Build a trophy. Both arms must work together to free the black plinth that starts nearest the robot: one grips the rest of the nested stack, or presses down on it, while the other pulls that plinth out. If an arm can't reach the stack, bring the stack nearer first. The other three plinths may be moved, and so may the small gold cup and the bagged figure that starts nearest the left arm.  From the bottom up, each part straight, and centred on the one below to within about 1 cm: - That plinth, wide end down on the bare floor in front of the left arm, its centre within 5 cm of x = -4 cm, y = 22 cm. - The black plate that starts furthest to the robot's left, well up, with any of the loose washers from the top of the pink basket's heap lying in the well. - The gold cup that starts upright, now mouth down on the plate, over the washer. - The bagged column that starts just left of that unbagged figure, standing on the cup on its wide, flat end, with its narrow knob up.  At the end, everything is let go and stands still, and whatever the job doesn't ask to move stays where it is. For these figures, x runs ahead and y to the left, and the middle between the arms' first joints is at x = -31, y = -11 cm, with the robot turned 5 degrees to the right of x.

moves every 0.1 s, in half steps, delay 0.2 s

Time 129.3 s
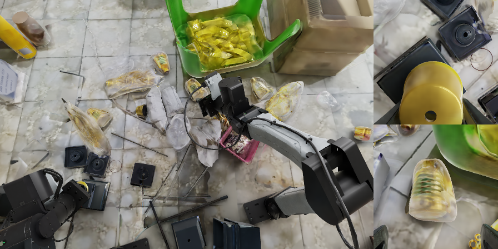C573 R514676333459567562584500555081 L416661246481595525570495572048

R504506495 L481492493499496515490
R503504497 L482492491499496515490
R503504499 L483492489499494515490
L484492490497494514490
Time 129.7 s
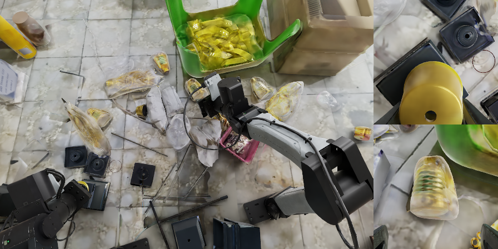C573 R514677332460568561584500555082 L415661247480595525570495572048

L486494491498496512490
L490496492497496508490
L492498493498496506490
L495500496
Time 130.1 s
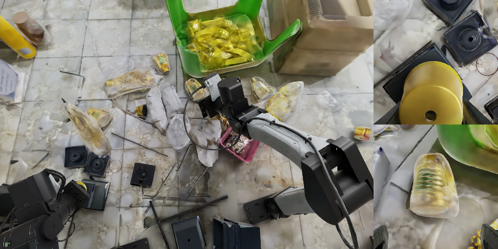C573 R515677332460568561584500555082 L414660246476594525569499572048

hold
hold
hold
hold
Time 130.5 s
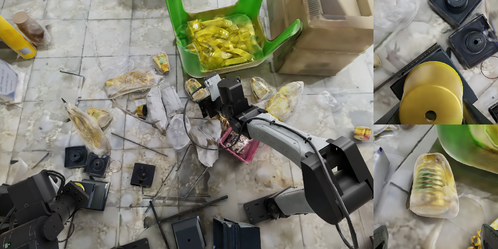C573 R515678332460568561584500555082 L413660246473593524568501573048

R491512514 L505506498
R482526527500498500500 L506510494
R473534539498498499500 L509514493
R470528542 L506510494
R474510535505496504500 L504506499
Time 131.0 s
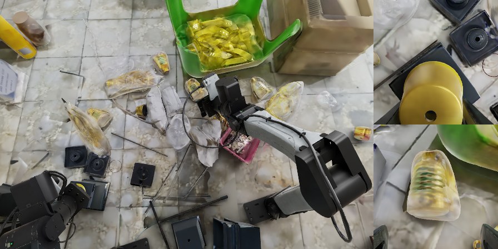C573 R513683334461571558584500555082 L414662244474594523568501573048

R477506528507496505500
R479506522507496505500 L499498504
R481508523507496505500 L499498504
R482508519507496505500 L499498504
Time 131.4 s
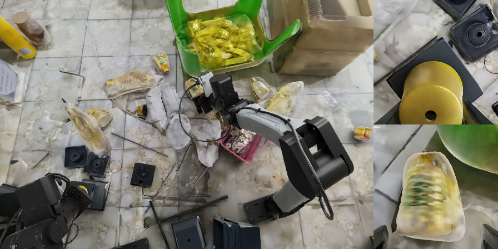C573 R511686338462572558584500555082 L415663244474594523568501573048

R483504517507498505500
R483500517507498505500
R481500517507498505500
R481502517507498505500
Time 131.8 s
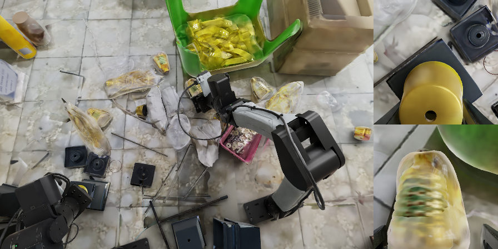C573 R510690340462572558583500555082 L414663244474594524568501573048

R483500513507498505500
R486496510507498505500
R487490508507498505500
R487488508507498505500
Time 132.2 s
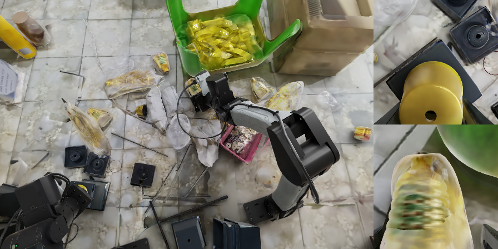C573 R509692342462572558583500555082 L414663244474593524568501573048

R487490506507498505500
R487492506505498504500
R490494503505498504500
R493496502
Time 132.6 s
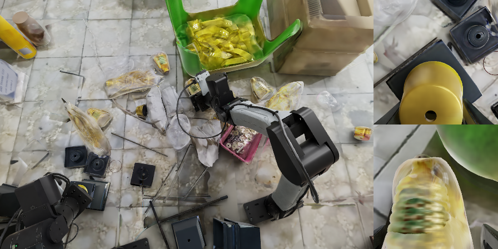C573 R508691342461570559583500555082 L414663244474593524568501573048

hold
hold
R501504496
R501504496
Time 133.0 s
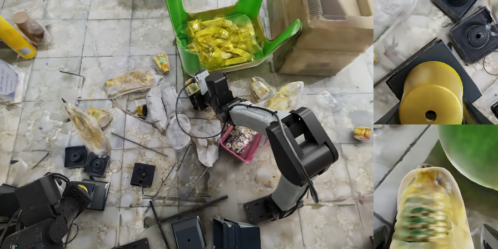C573 R507690343460569560583500556082 L414663244474593524568501573048

R501504496
R501506496
R503506497
R503506497
R503504497
R503508497495500496500 L500504500
R504514495491500495500 L502508501
R504512495491500495500 L502508501
R503508497493500495500 L503508499
R500500500495500496460 L503506499500500500527
